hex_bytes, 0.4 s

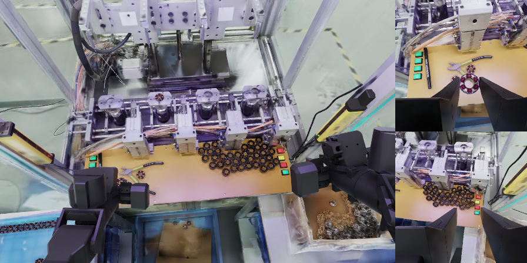R 266 522 197, -14 77 62, 97 0 22, 29. L -205 672 185, 1 76 65, 100 0 -2, 21. Camera 832, 1 89 45, 100 -1 0

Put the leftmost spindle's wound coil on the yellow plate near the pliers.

800800800800800800A2E7667FF8AE800800800D50
